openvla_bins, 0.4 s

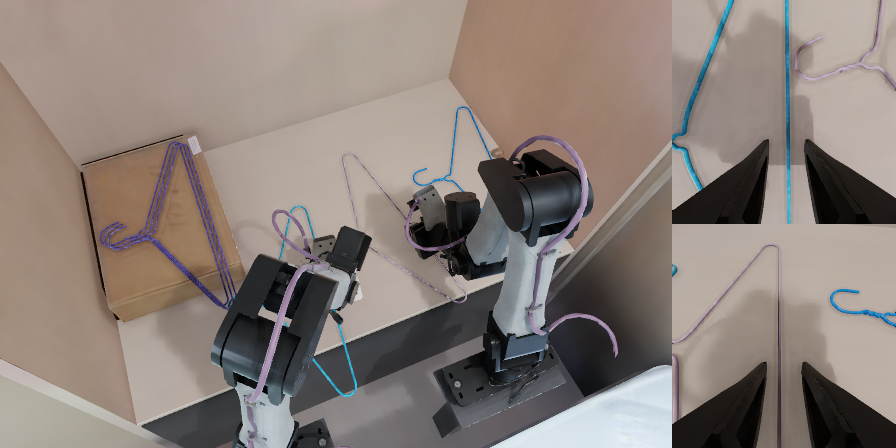R 174 3 1082, -38 -24 90, 86 -44 25, 35. L -16 129 997, -9 13 99, 97 -22 12, 35. Camera 945, 0 -51 -86

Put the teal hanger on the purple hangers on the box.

128 128 128 128 128 128 96 128 130 132 128 128 128 98
